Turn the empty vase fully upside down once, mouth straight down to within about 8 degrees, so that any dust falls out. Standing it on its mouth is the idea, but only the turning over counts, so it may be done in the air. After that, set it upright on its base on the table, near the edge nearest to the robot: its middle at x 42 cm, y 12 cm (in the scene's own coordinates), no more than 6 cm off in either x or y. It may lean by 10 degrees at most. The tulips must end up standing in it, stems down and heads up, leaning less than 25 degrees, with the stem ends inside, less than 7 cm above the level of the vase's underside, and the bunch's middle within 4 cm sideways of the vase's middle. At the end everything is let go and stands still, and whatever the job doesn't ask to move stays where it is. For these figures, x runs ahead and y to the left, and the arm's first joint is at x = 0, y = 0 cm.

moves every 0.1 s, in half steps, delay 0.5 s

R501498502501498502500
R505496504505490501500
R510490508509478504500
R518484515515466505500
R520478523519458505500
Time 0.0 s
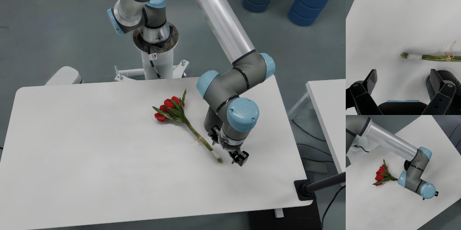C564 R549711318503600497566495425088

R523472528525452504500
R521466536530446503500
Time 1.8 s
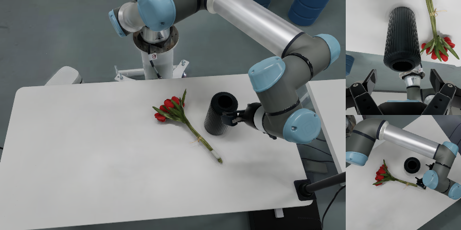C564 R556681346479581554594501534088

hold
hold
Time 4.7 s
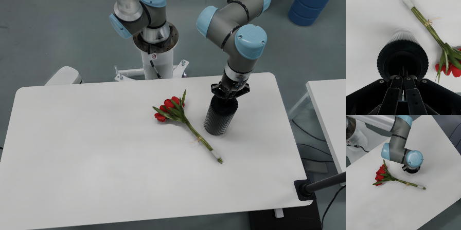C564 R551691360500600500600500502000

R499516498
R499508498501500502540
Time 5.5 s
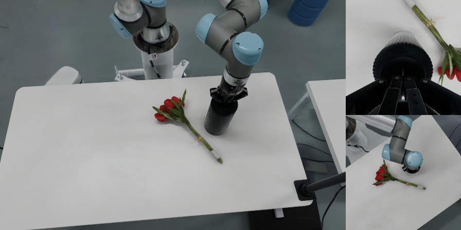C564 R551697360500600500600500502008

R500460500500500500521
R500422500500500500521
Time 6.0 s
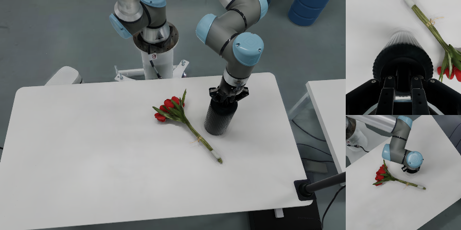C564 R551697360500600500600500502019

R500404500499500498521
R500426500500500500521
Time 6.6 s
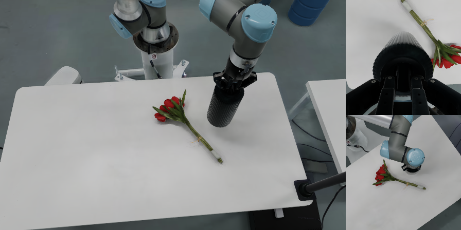C564 R551673360500600500600500502019

R500500500500500500521
R490492503499500510521
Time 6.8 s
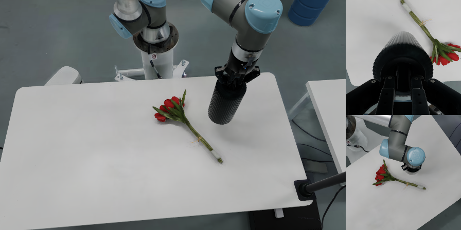C564 R551668360500600500600500502019

R478486506499500522521
R465476507500500535521
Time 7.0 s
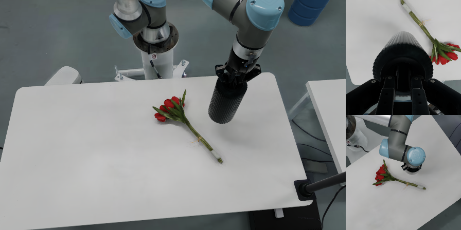C564 R550667360500600500600500502019

R457474506499500542521
R456470507500500547521
R454470508500500547521
R454470508499500545521
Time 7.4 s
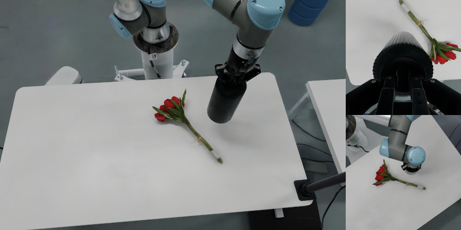C564 R549666360496600500600504502019

R454470508499500545521
R457470509499500545521
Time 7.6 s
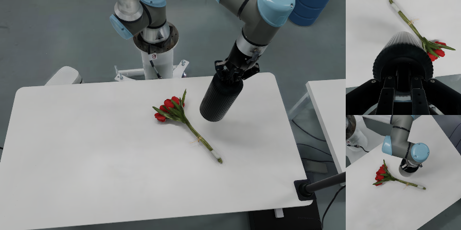C564 R546664361485599500599515502019

R456468507500500547521
R454468508500500547521
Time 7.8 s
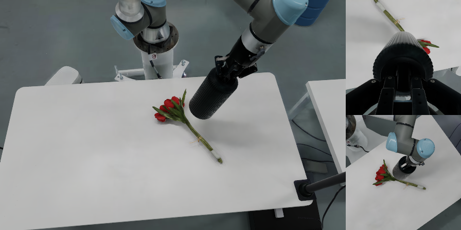C564 R542661361470595500595530502019

R454470508500500547521
R457470509499500545521
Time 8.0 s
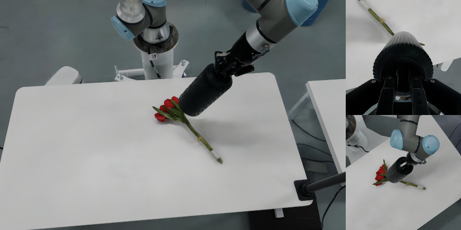C564 R537658362457590499590543502019

R457468509499500545521
R457468509499500545521
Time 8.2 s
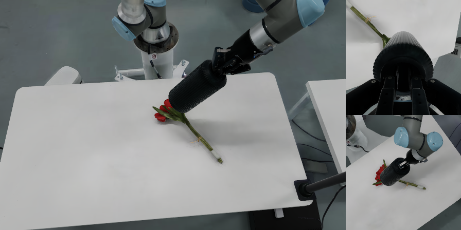C564 R533655363444583499583556501019

R456468507500500547521
R456468507500500547521
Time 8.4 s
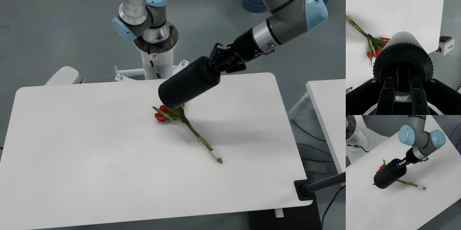C564 R529652364432574499574568501019

R457468506500500547521
R457468509500498547521
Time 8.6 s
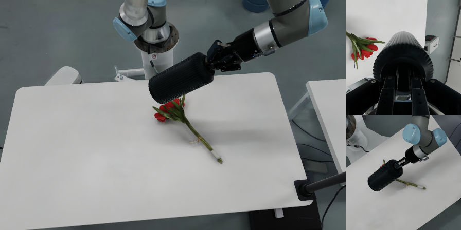C564 R525649365422563499563578501019

R458468508500498547521
R457468509500500547521
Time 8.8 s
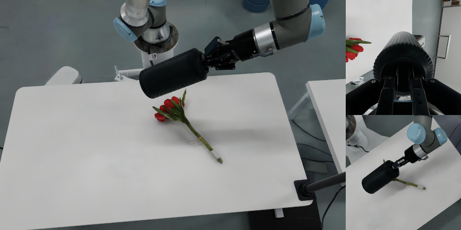C564 R520646366414551499551586501019

R458468508500500547521
R454468508500500547521
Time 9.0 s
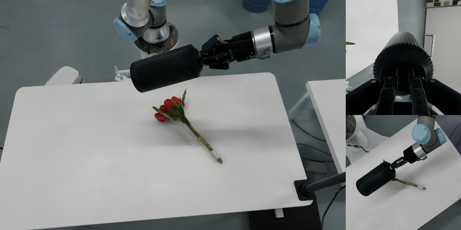C564 R516643366407538499538593501019

R457468509500500547521
R456468507499500545521
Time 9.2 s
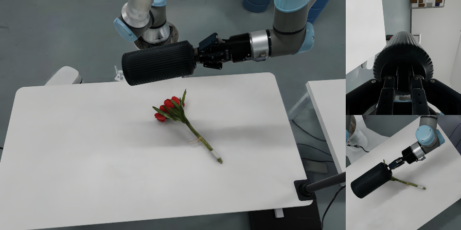C564 R512640367403523498523597501019

R457470509500500547521
R457468509500500547521
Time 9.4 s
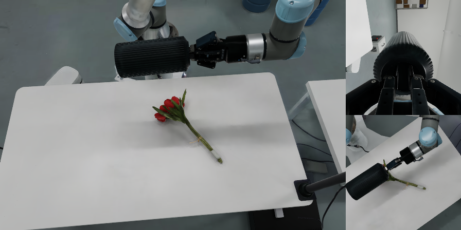C564 R509637368400509498509600500019

R457468509500502547521
R458468508500502547521
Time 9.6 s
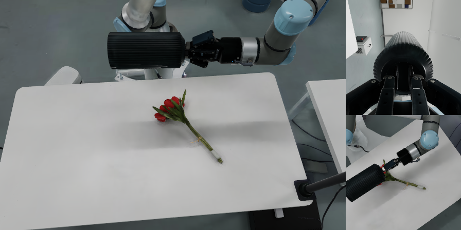C564 R505634369400494498494600500019

R457470509500500547521
R459468510500500547521
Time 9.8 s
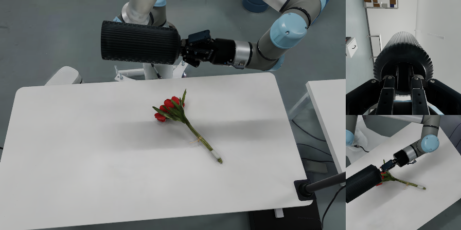C564 R501631370402480498480598500019

R459468510500500547521
R461468509500502547521
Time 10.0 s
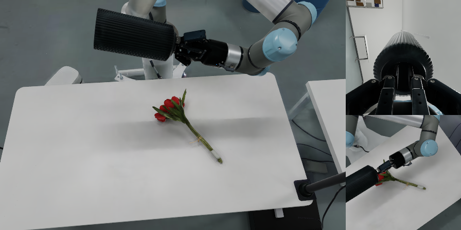C564 R497628371406465498465594499019

R458470508500500547521
R458468508500500547521
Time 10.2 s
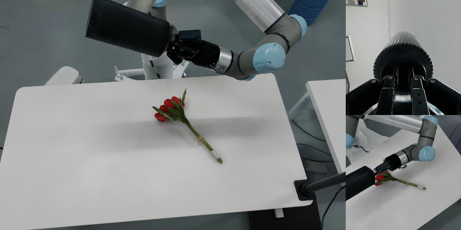C564 R493625371412452498452588499019

R458470508500500547521
R461470509500500547521
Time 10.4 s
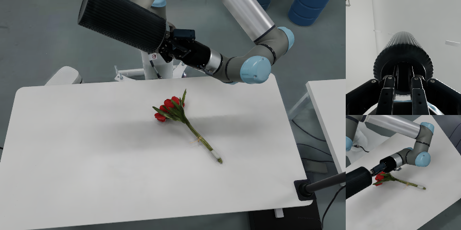C564 R489622372420440498440580499019

R461470509500500547521
R461470509500500547521
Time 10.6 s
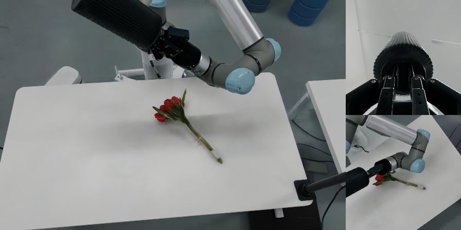C564 R486619373430429499429570499019

R460470507500500547521
R460472507500500547521
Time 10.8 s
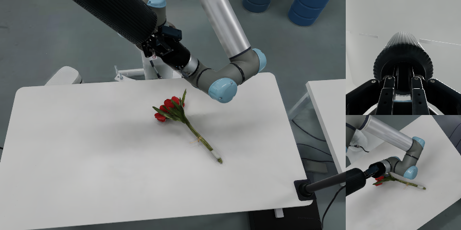C564 R482616374441419499419559499019

R460472507500500547521
R466476509500500539521
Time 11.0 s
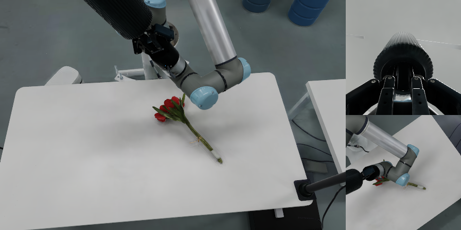C564 R478613375454411499411546498019

R471480506501500534521
R484488505501500518521
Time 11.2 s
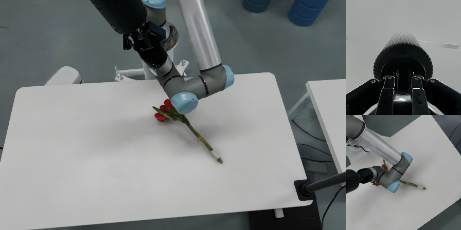C564 R475611376467405500405533498019

R492494502500502507521
R501498502500500500521
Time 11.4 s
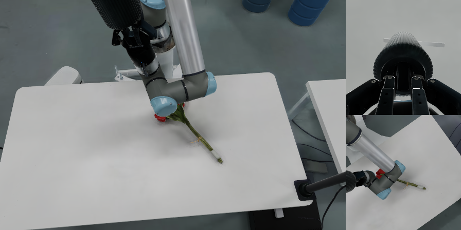C564 R471608376482402500402518498019

R500498500500500500521
R500500500500500500521
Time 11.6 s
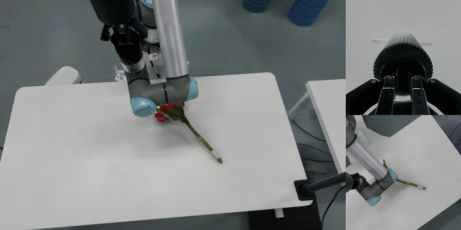C564 R468606377494400500400506498019

R500498500500500500521
R498498501497500490521
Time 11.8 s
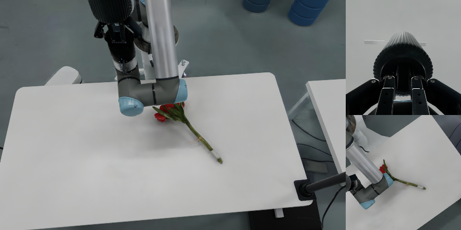C564 R466605377500400499400500498019

R498500501493500481521
R498500501489500465521
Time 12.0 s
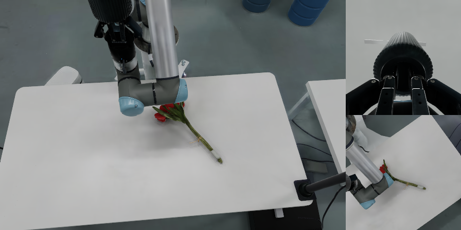C564 R466605377500400500400500498019

R497500502487500459521
R497500502488500456521
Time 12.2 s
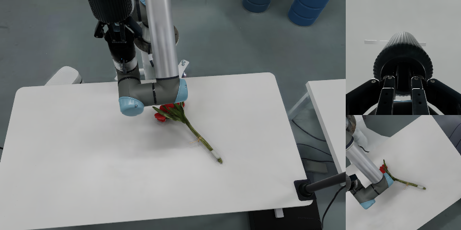C564 R466605377500400499400500498019

R497502502488500456521
R498502501488500456521
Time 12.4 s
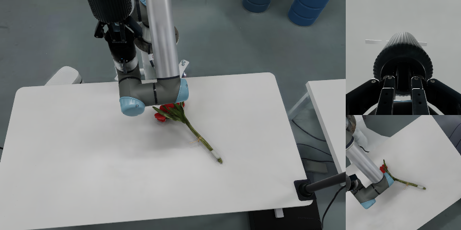C564 R466605377497400500400503498019

R497502499487500454521
R496500500488500456521
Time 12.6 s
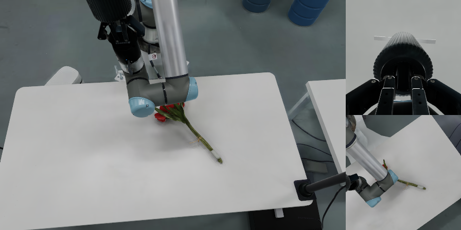C564 R466605377485401504401514498019

R497502502488500456521
R497502502488500456521
